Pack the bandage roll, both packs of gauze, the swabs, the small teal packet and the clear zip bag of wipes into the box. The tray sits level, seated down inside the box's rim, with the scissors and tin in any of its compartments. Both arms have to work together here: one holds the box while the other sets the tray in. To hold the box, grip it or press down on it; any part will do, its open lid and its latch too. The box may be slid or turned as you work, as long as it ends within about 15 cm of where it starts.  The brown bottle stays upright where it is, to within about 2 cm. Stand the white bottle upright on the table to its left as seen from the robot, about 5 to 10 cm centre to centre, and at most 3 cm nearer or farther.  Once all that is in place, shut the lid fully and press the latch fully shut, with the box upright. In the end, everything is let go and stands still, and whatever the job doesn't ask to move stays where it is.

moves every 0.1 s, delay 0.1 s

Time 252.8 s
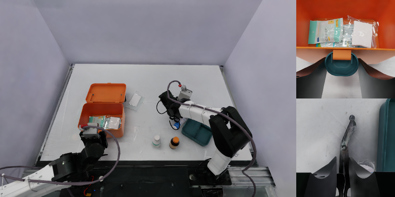C556 R553695365540566564586497449016 L447685318496534594600504503049

R530478487508500501490 L498502499
R527480490508500501490 L498502499
R520481496507499500490 L498502499
R515482500507499500490 L499502499
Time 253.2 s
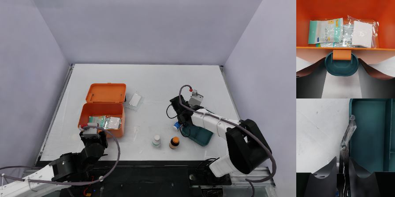C556 R564693357541566564585499447016 L447685318496534594600504503049

R512484501506499500490 L498502499
R512485501506499500490 L498502499
R511485502506499500490 L498502499
R508485504506499500490 L498502499
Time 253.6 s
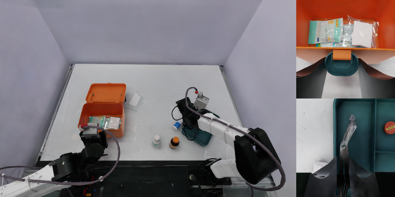C556 R569692353541566564584499446016 L447685318496534594600504503049

R506485506506499499490 L498502499
R506486506506499499490 L498502499
R506486506506499499490 L498502499
R507486505506499499490 L498502499
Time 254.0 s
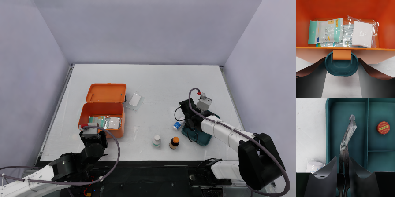C556 R572692351541566564584499447016 L447685318496534594600504503049

R505486507507499500490 L498502499
R502486509507499500490 L498502499
R500487511506499500490 L498502499
R499487512506499499490 L498501499
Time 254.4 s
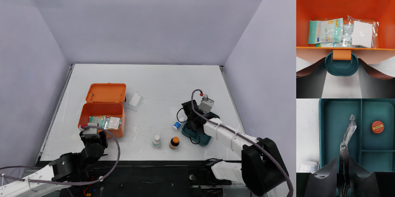C556 R573691350541566564584500447016 L447685318496534594600504503049

R499487513506499499490 L498502499
R499486513506499499490 L498502499
R499487512506500499490 L498502499
R500488510506500500490 L498502499
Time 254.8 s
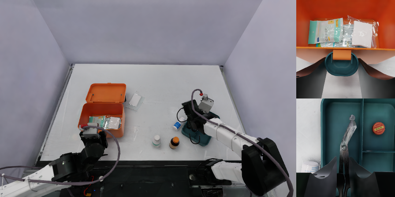C556 R573691351540565565585500448016 L447685318496534594600504503049

R500489508505501500490 L498502499
R500490507504501499490 L498502499
R501493505 L498502499
R501496503 L498502499
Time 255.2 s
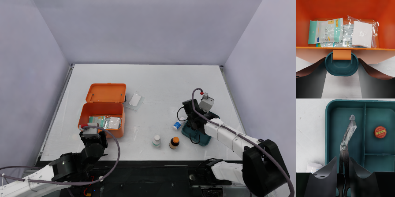C556 R573688352540562567585502448016 L447685318496534594600504503049

L498502499
L498502499
R500502499 L498502499
R499502499 L499501499
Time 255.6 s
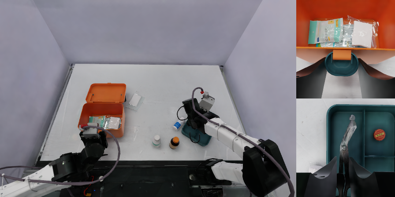C556 R573687353541561568585502447016 L447685318496534594600504503049

R499502499 L498502499
R499502499 L498501499
R499502499 L498502499
R500502499 L498502499
L498502499
L498502499
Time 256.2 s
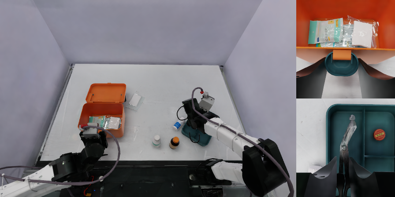C556 R573688353541561568585502447016 L447685318496534594600504503049

L498502499
R501509499 L499501499
R502518499 L498502499
R503526499 L498501499
R505533498 L498502499
R505531496 L498502499
R504525498500501501490 L498502499
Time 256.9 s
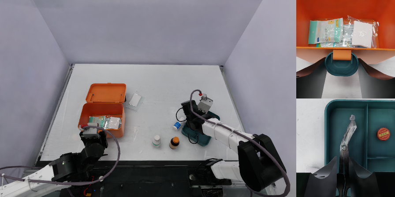C556 R573694353541562567585501447016 L447685318496534594600504503049

R502521499 L498502499
R502521499 L498502499
R503518497 L498502499
R503513496 L498502499
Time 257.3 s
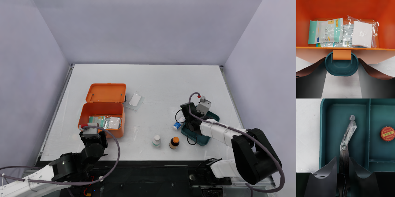C556 R574699354541562567585501447016 L447685318496534594600504503049

R503508496501500501514 L498502499
R503507496500500501513 L498501499
R503508495500500501511 L498502499
R504508493 L498502499
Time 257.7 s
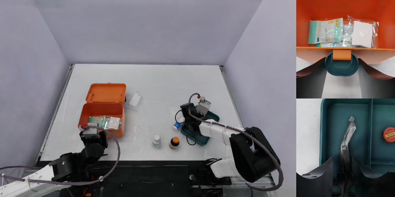C556 R573699354541561568585502447027 L447685318496534594600504503049

R504508493 L498502499
R502504496 L498502499
R499488498 L498501499
R499475498 L498501499
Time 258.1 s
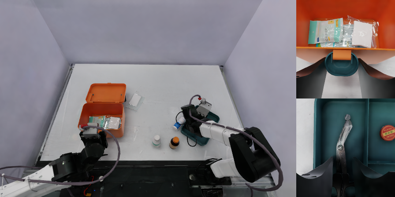C556 R575701353542561568584502446028 L447685318496534594600504503049

R499463498 L498502499
R497454501 L498502499
R497453502 L498502499
R499456498496499500500 L498502499
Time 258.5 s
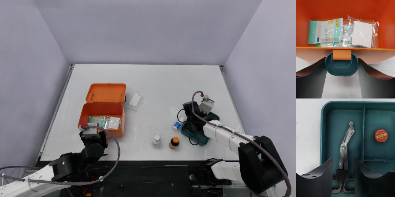C556 R574691354541559569584504446028 L447685318496534594600504503049

R500465495495499499500 L498502499
R500472494495499499500 L498502499
R500483494496499499500 L498501499
R500490495496499500500 L498502499
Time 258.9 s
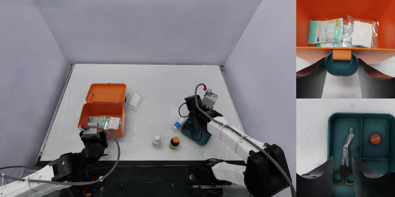C556 R574681354541560569584504446028 L447685318496534594600504503049

R499492497 L498501499
R498491500 L498502499
R497490502 L498502499
R497490503 L498501499
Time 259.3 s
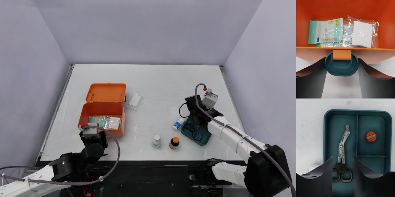C556 R575681352542562566584501446028 L447685318496534594600504503049

R484493509501498501508 L498502499
R471499513501497500508 L498502499
R466504515500496500506 L498502499
R461510516500496499500 L498501499
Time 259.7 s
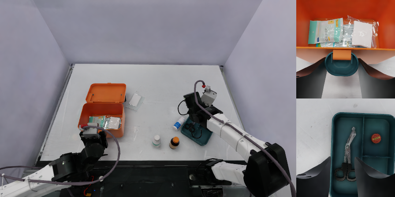C556 R568679356537562569587502451035 L447685318496534594600504503049

R464509517501498499500 L498501499
R461507520502498500500 L498502499
R458505521503498500500 L498502499
R459506521503499499500 L498502499
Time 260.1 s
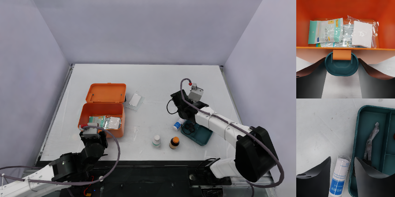C556 R558682360534564569589501455035 L447685318496534594600504503049

R459506521503499499500 L498502499
R459507521503499499500 L498502499
R461508519503499499500 L498501499
R461508518502498498500 L498502499
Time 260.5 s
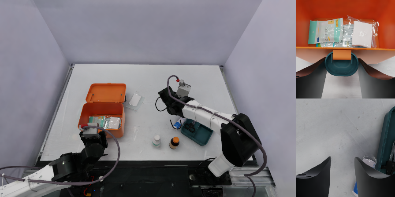C556 R544683367529564571592502460035 L447685318496534594600504503049

R460508518502498498500 L498502499
R460509518502498498500 L498502499
R460509517502498498500 L498502499
R461510516502498498500 L498502499
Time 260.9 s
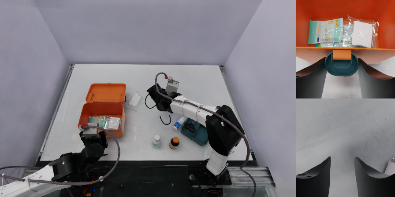C556 R530685374525563573594503465035 L447685318496534594600504503049

R460511516501498497500 L498501499
R461511516501497497500 L498501499
R460512516501497497500 L498502499
R461512515501497497500 L498502499
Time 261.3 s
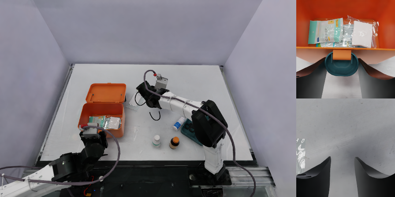C556 R517687380521563575595504469035 L447685318496534594600504503049

R461512515501497497500 L498501499
R474511508500498496500 L498502499
R477511505500498496500 L498501499
R480511503499498495500 L498501499
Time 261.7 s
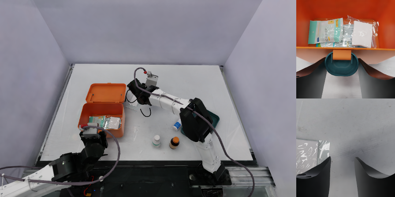C556 R505688386518562576596505473035 L447685318496534594600504503049

R477510506500498496500 L498502499
R479512504500497496500 L498502499
R484513501499498495500 L498501499
R487512500499498495500 L498501499
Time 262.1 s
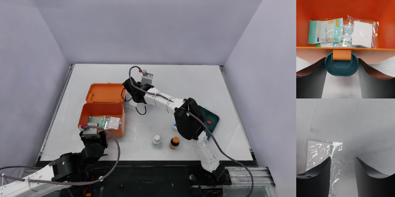C556 R498689389516562577597506475035 L447685318496534594600504503049

R488510500499498496500 L498502499
R490510498499498496500 L498502499
R490511497499498496500 L498502499
R489511498499498496500 L498501499
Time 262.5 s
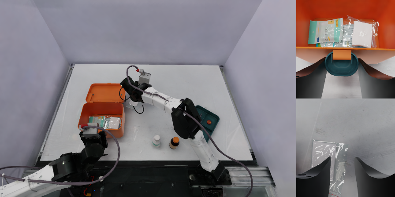C556 R496689390516562577597505476035 L447685318496534594600504503049

R488512497499498496500 L498501499
R491512496499498496500 L498502499
R494511495499499496500 L498502499
R496510494499499496500 L498502499
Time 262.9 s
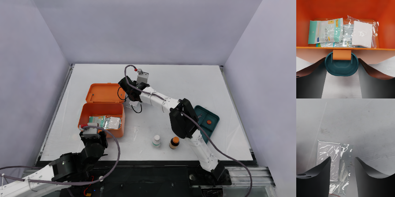C556 R493690391515562577597505477035 L447685318496534594600504503049

R496510495499499496500 L498501499
R496510495500499497500 L498501499
R496510495500499497500 L498502499
R497510495500499497500 L498501499
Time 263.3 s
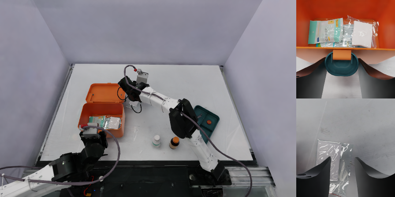C556 R492690391515562577597504478035 L447685318496534594600504503049

R499507497 L498502499
R502505499 L498502499
R504503501 L498502499
R504502501 L498502499
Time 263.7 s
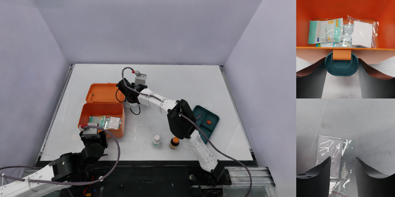C556 R491692390515562577598502479035 L447685318496534594600504503049

R503502501 L498502499
R502500501 L498502499
L498501499
L498502499
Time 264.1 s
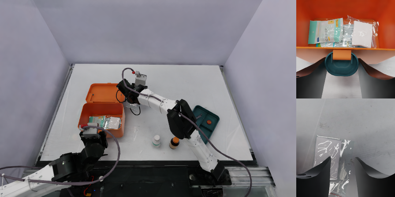C556 R492692390516562577598501478035 L447685318496534594600504503049

R502508495497504501500 L498502499
R503515491495507502500 L498501499
R504519488494509502500 L498502499
R503520489494509502500 L498502499
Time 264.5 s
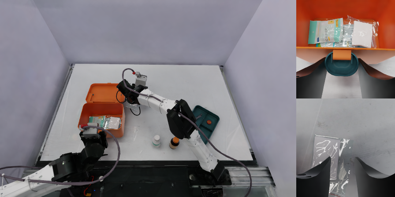C556 R493695389518563575597501476035 L447685318496534594600504503049

R501514492496508503500 L498502499
R498506494498506504500 L498502499
R497503496499505504500 L498502499
R496503497499504504500 L498502499
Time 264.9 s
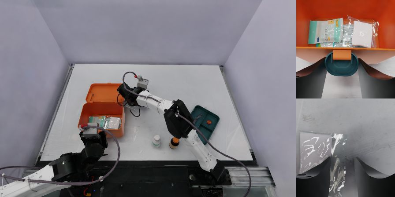C556 R495701387523566572595499470035 L447685318496534594600504503049

R496506497499503503500 L498502499
R496508497499502503500 L498502499
R497509497 L498501499
R497510497 L498501499
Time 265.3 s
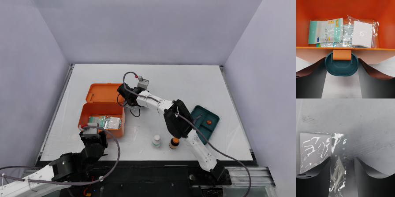C556 R494701387523566572595501469035 L447685318496534594600504503049

R497510497 L498501499
R498510496 L498501499
R498509495 L498501499
R498510495 L498502499
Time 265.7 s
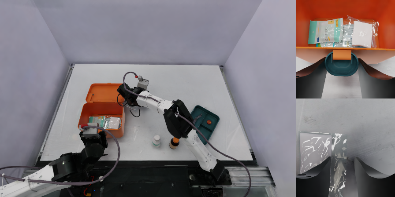C556 R494701388523565572595502469035 L447685318496534594600504503049

R498509495 L498502499
R498509495 L498501499
R499509495497501501465 L498501499
R499509495497500500465 L498501499
R500509494496499499478 L498502499
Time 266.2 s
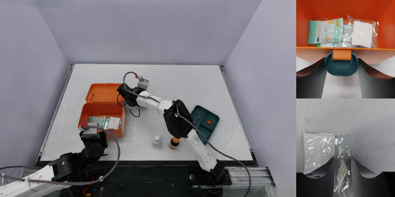C556 R494701388523565572594504467016 L447685318496534594600504503049

R500508494496499499492 L498502499
R500507494496499499492 L498501499
R500507494496499499492 L498501499
R500507495496499499492 L498502499
R500506495496499499492 L498502499
R500506495497499499492 L498502499
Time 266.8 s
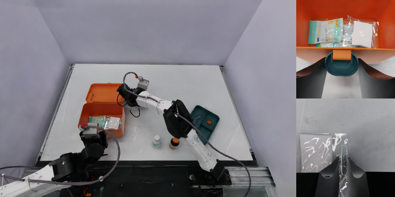C556 R494702388523565572594504467009 L447685318496534594600504503049

R500507495496499499492 L498501499
R501507495496499499492 L498502499
R501507494496498499492 L498501499
R500507494497498499492 L498502499
R500507494496498499492 L498502499
R503491497497498499492 L498502499
R506475500497498499492 L498502499
R507454502498494499492 L498501499
R507435504500490501492 L498502499
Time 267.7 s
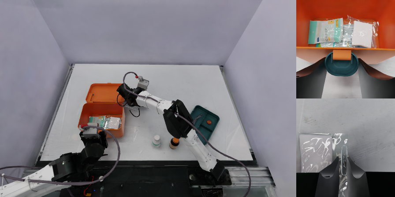C556 R494701387523567571594502467009 L447685318496534594600504503049

R502412507505483503492 L498502499
R501413511508485505492 L498502499
R502423513510490506492 L498502499
R501420515511487507492 L498501499
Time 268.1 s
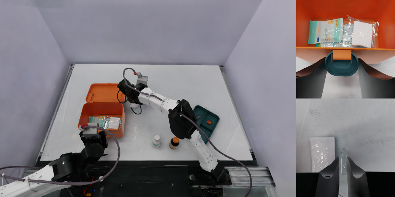C556 R494690385515570570598500479009 L447685318496534594600504503049

R498422510511483505492 L498502499
R495412506512478506492 L498502499
R494416508514483507492 L498502499
R495428510513489508492 L498501499
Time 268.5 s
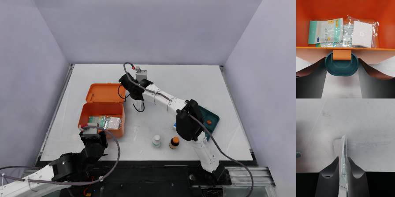C556 R493679384504569572600501494009 L447685318496534594600504503049

R494438509513491507492 L498501499
R493445505511490506492 L498501499
R489439502513488507492 L498502499
R486430499514487508492 L498502499
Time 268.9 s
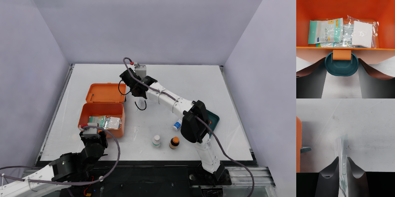C556 R491671383496567574600503503009 L447685318496534594600504503049

R484424497516487510492 L498501499
R480423495517486510492 L498502499
R478425493517486510492 L498501499
R479428492516486510492 L498501499
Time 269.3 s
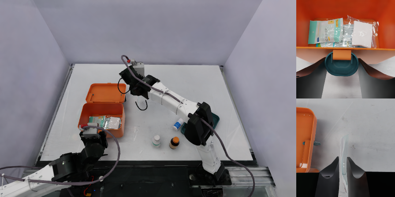C556 R487662380485563576599505515009 L447685318496534594600504503049

R479432491515485509492 L498501499
R479433490515485510492 L498501499
R478434488516484510492 L498502499
R476434486516483511492 L498502499
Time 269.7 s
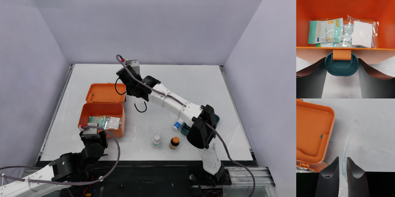C556 R480655375472559576595506530009 L447685318496534594600504503049

R471435482516479511492 L498502499
R466436479517476512492 L498502499
R474441485515481512492 L498501499
R472445483515480512492 L498501499
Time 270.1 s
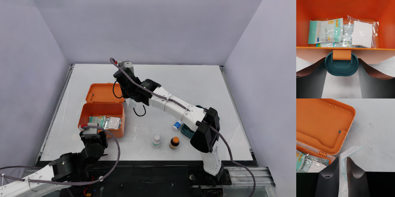C556 R473651368459556572589507546009 L447685318496534594600504503049

R468446482515478513492 L498502499
R464449477515475513492 L498502499
R459449472515472514492 L498501499
R457447471516471514492 L498501499
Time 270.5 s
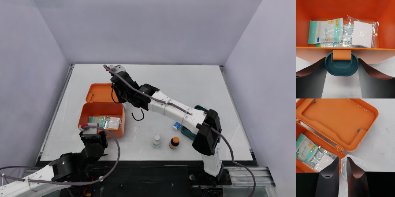C556 R464651360444554563578508563009 L447685318496534594600504503049

R458446471516470515492 L498501499
R458445471516470516492 L498502499
R456448468515469516492 L498502499
R455452465514469515492 L498501499
